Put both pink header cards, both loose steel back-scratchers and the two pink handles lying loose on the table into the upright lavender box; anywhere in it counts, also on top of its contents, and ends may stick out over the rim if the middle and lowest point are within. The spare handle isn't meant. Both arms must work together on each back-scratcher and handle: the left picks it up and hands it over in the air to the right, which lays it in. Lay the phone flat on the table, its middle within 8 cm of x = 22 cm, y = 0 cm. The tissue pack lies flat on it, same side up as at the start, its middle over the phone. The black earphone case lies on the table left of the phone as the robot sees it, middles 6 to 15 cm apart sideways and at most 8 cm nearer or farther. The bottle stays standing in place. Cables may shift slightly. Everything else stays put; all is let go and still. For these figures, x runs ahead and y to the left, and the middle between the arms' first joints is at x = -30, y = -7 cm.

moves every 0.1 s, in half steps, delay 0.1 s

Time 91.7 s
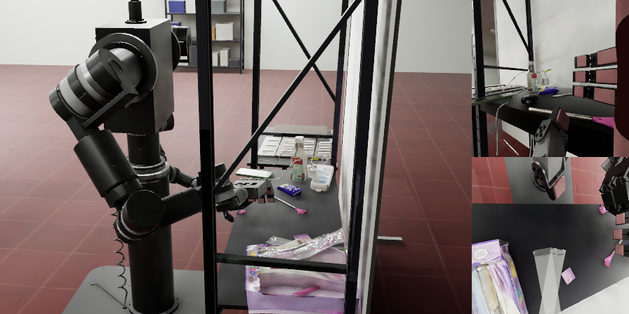C520 R501704671445553564583538540117e432657566 L503716743561579496424560526060e398661815

R471508528501502506500 L503486524460504514496
R469508529501502506500 L507496525451504518500
R469508529501500506500 L510498529450504516500
R471506528501500506500 L508496529448504517500
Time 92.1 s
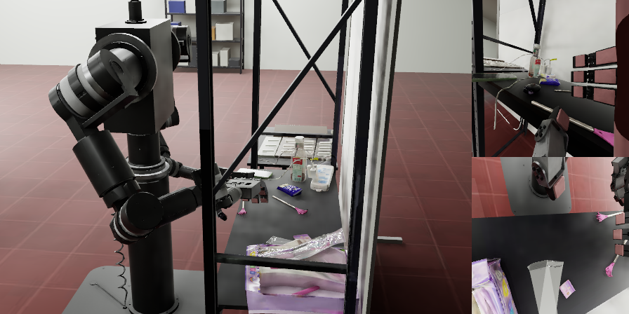C520 R495706677443550565582542540117e429658569 L504714747550580468417555508055e403662829

R471506528501500506500 L508496531451504518495
R471508528499500506500 L510498531451506518495e517496535
R476512531 L509502527454504515500e512498518
R480514535500500502500 L507508527460502514500
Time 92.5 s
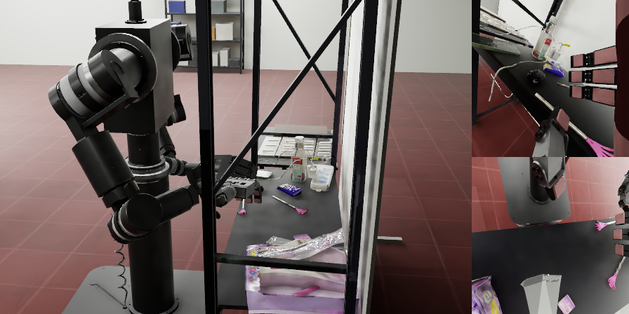C520 R489708683441547566580545540117e427660573 L505714753538567436410543492049e409662839

R485516538 L505518513477502507500
R488518541 L503528505494500501500
R491522538 L500518500e484504471
R495524536 L500504500e472500473
